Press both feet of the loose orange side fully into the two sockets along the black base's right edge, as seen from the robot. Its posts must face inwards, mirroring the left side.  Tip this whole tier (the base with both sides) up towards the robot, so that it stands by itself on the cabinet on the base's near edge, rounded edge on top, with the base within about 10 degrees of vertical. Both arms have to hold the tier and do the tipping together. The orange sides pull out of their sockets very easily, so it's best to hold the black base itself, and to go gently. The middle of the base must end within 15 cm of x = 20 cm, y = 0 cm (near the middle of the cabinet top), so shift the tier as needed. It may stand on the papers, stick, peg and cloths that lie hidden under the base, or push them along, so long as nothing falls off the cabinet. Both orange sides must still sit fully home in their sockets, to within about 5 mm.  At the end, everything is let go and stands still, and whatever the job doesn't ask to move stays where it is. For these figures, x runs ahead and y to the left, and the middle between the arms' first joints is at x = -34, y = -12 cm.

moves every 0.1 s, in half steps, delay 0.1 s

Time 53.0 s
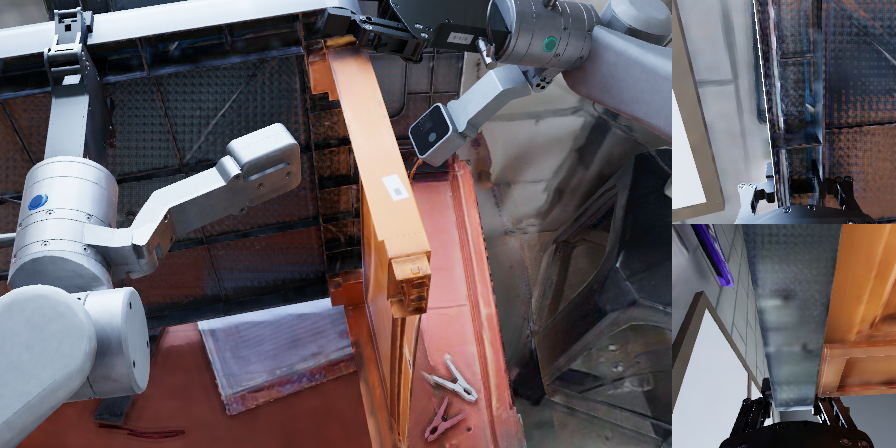C563 R495617354406468486519486403034e607613305 L451621347487517598504598483035e406614226

R499500478510498502490 L499486478516498504490
R501500479509500503490 L499486480516500504490
R501502481508500503490e511510493 L500486483512500502490
R501502485506500502490 L499486485510500502490
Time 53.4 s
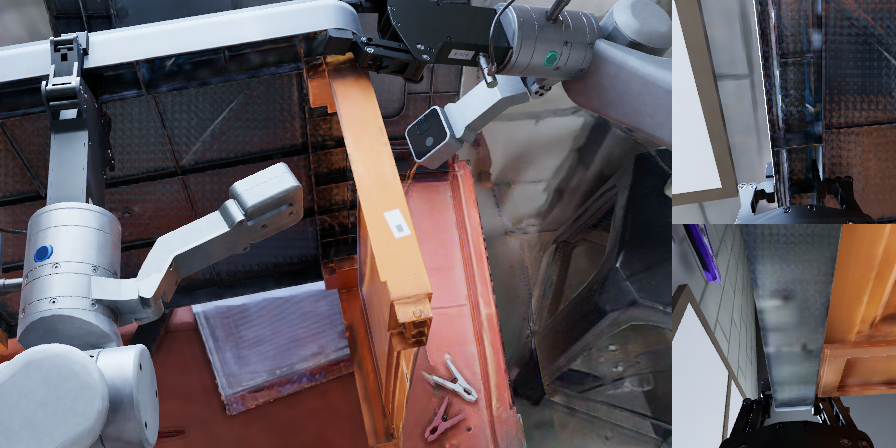C563 R495617349407468483520494402034e608613304 L451620343486510599503600491035e405617222

R502500490 L499486491510500502490e502516490
R502500490504500501490 L499486491510500502490e502516490
R503500486506500502490 L500486489510498502490
R501500485506500502490 L500484489510498502490
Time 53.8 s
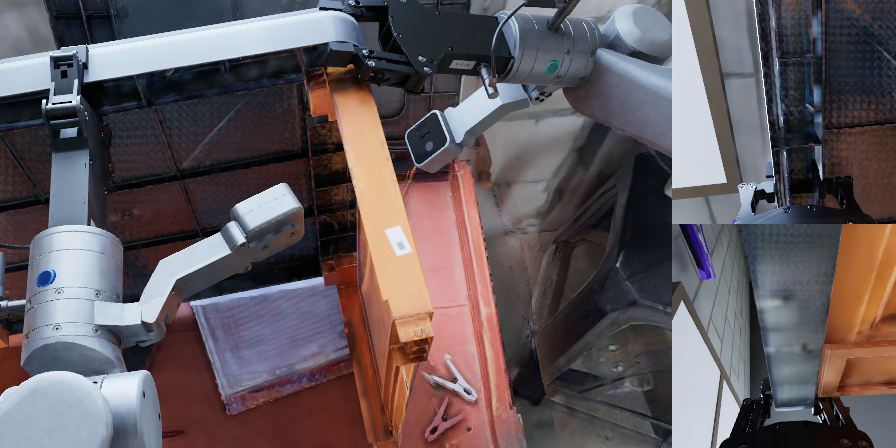C563 R496617347407468482520498402034e609614303 L451620341486505599502600496034e405619219

R499502491 L498486493508500503490
R499502497 L497486497
L497486501
L497486501
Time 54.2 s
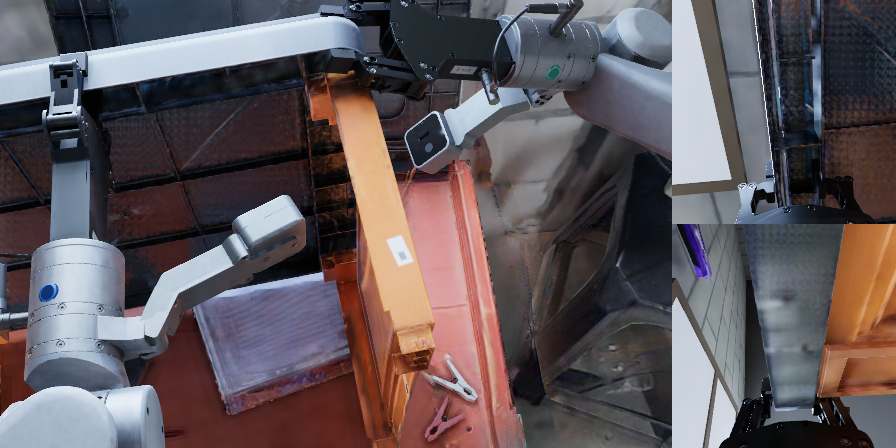C563 R496617346407468481520500402034e610614303 L451620340486503599501600497035e405619218

L497486501
L497486501
L497486501
L497486501
R500508500 L497492503
R497514501 L497498503502500501490
R497518501498500499490 L494504504
R497518501496500499490 L496504505
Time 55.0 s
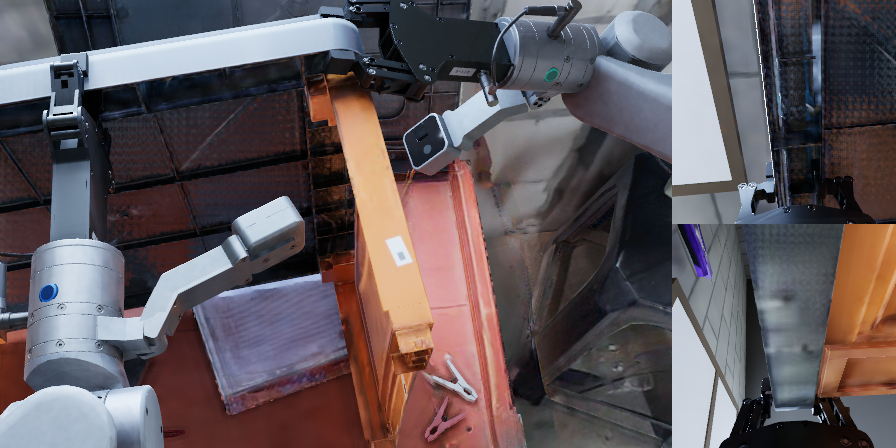C563 R495618347407467482520499402034e609614303 L451621340487503599501600497034e405620218

R498518499 L497504503
R500518500 L497504501
R500518500 L497504501
R500518500 L497504501
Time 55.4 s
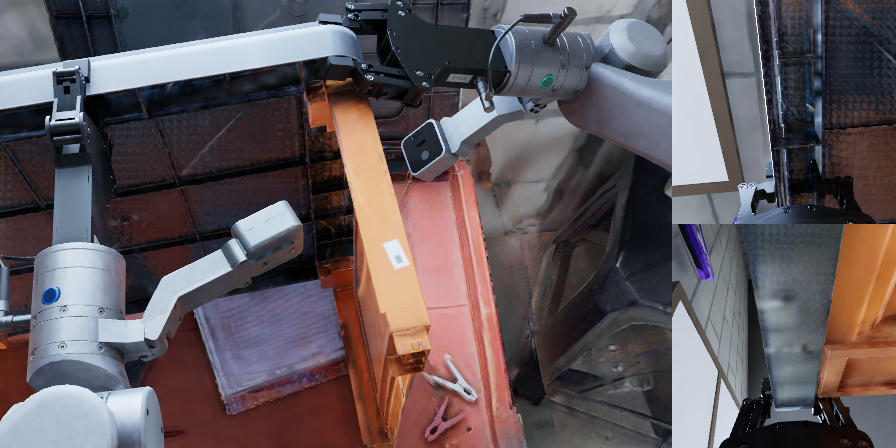C563 R495620347407467482520498402034e609615303 L451623340487503599501600497034e406620218

R501518498 L497504501
R501518498 L499506502
R500518500 L497506501
R500518500 L497506501
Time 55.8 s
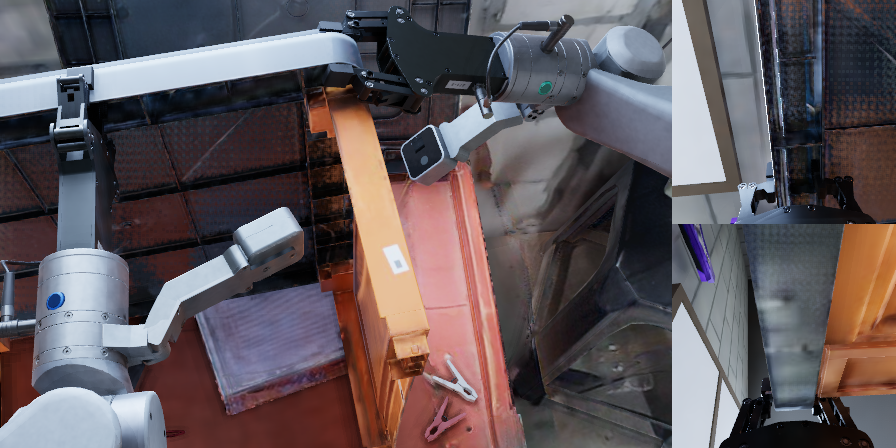C563 R495622347407467482520498402034e608617303 L451625340487502599501600498034e406621218

R499516497 L497502501
R499514497e501512496
R498512499 Le503510499
R501512498 Le503510499
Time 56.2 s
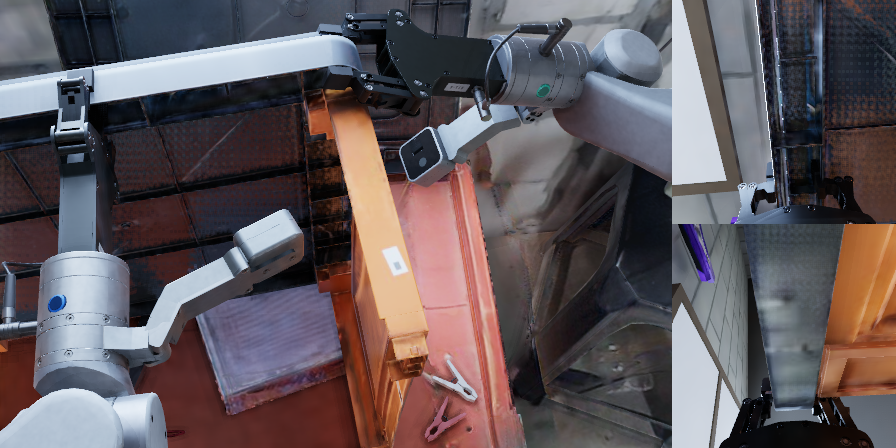C563 R495623347408466482520498402034e608618303 L451625340487502599501600498034e406622218

R501512498
R501512498
R501512498
R501512498
R501508498501500498538 L499500496502498501533
R501506498501500498538 L500500489504498501533
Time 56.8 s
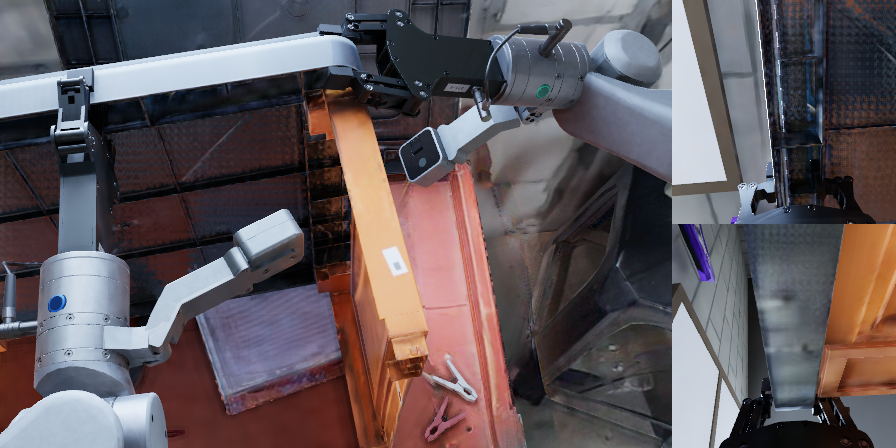C563 R495623347408467482520498402038e608618303 L451625340486501599500600499037e406623217

R503504499498500499532 L504502484506500500528
R502502501500502500513 L509516482503502499510
R502502501 L506520483503502499500
R504500499 L508516484503502499500
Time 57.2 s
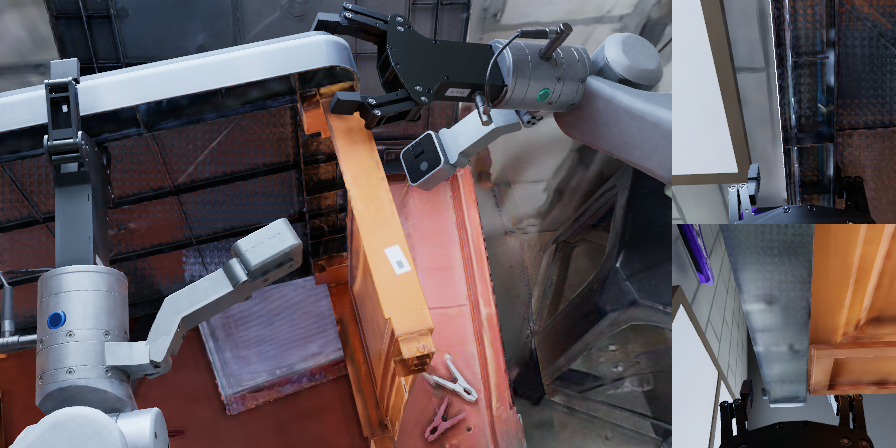C563 R495624346407467482520498402070e609618303 L450623337485493599499600507066e406624215

R528500506 L508518471508502501500
R553498513 L509518458515502501500
R570496519 L508528450516502502500
R575494521 L508526448518502502500
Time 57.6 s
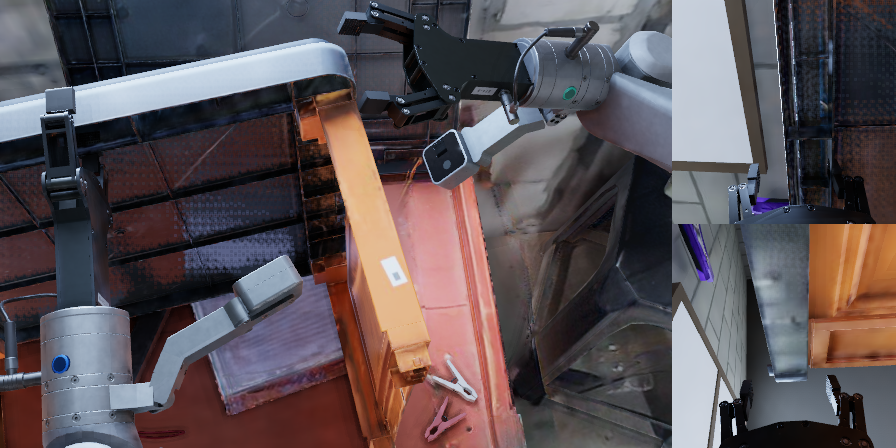C563 R504623347408467481520498402070e613617301 L451622330486479597497598521066e407626210

R565496520 L508530456515502501500e509524465
R551496517 L507528464511502500500e510522472
R526498510e512510491 L502526482
R510500508e504510495 L504520495
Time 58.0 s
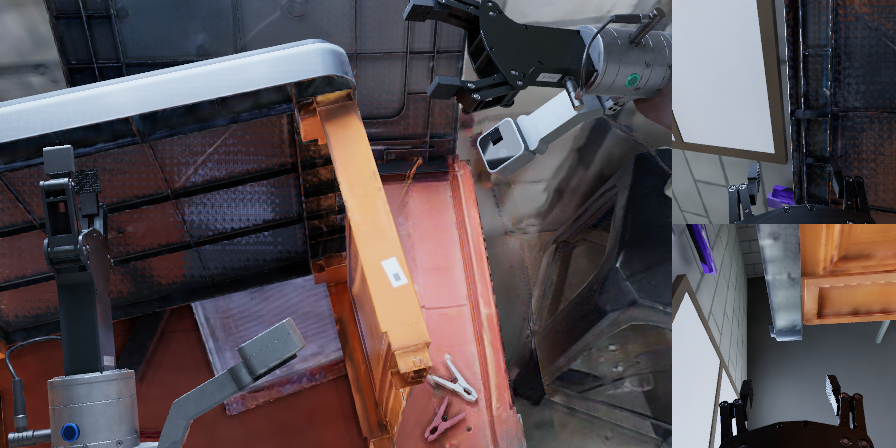C563 R515623349407467481520499402070e617617299 L451624323486468594495595532066e408629205

R502500505 L503514499
R501498504 L504514499
L504514499
L503514499
L503514499
L504512501
L504512501
L504512499
L504512499
L504512499
L504512499
L504512499
L502510501
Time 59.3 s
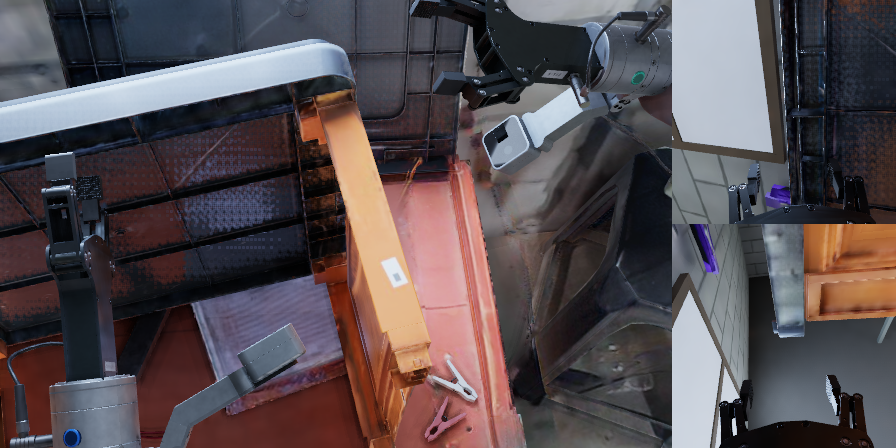C563 R515623350407467482519498402070e618618298 L451625323487469594496595531066e408629204

L502506501
L502504501
L503504499
hold
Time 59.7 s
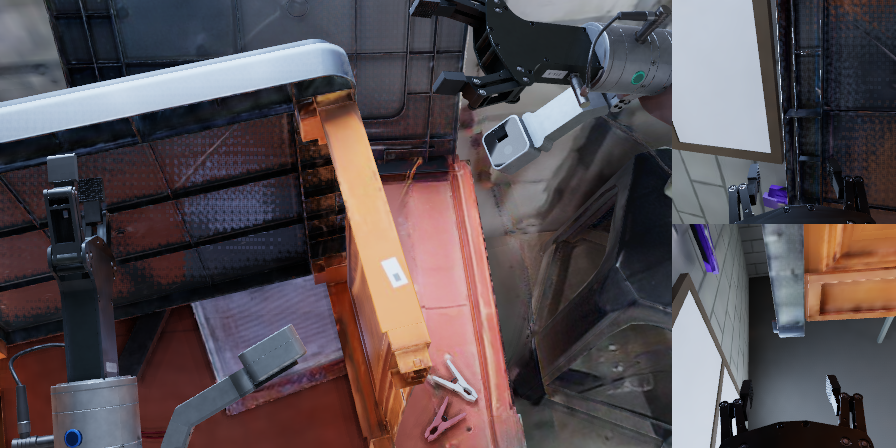C563 R515623350407467482519498402070e618618298 L451625323487469594496595531066e408629204

hold
hold
hold
hold
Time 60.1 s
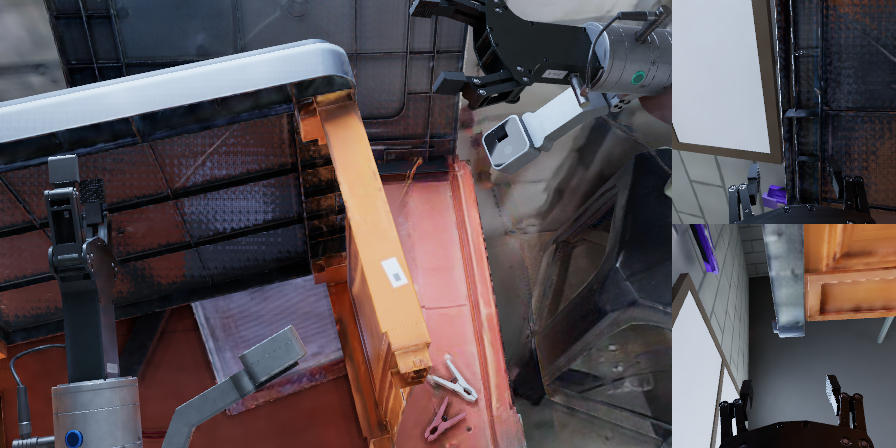C563 R515623350407467482519498402070e618618298 L452625323487469594496595530066e408629204

hold
hold
hold
hold
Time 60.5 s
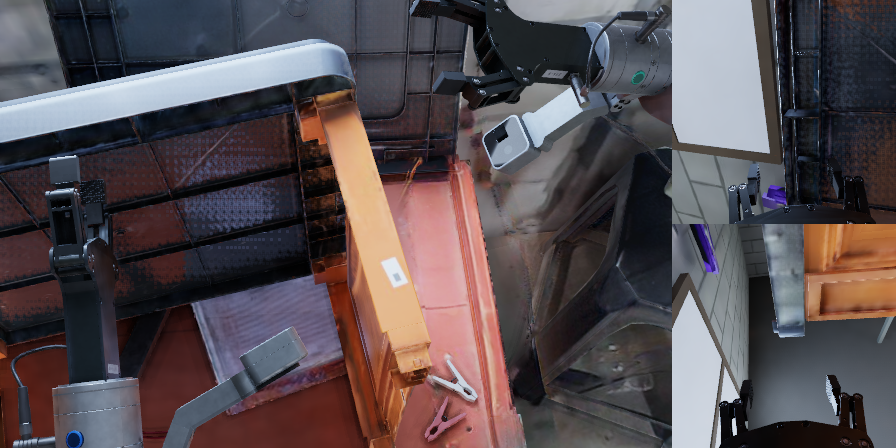C563 R515623350407467482519498402070e618618298 L452626323487469594496595530066e408629204

hold
hold
hold
hold
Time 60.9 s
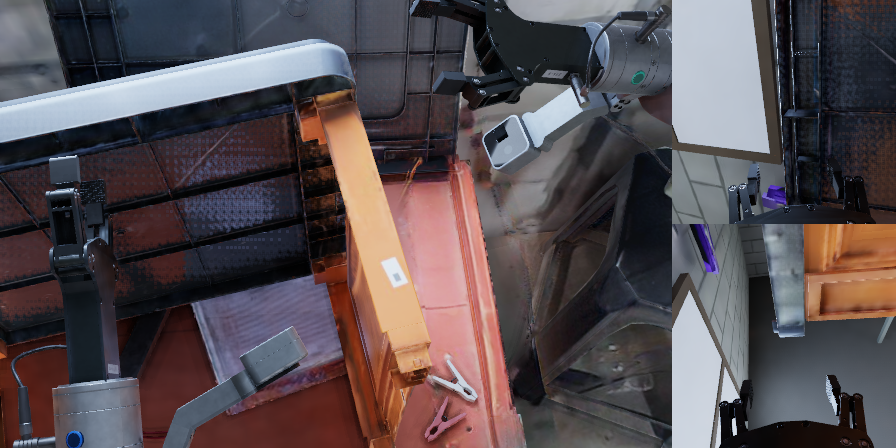C563 R515623350407467482519498402070e618618298 L452626323487469594496595530066e408629204

done
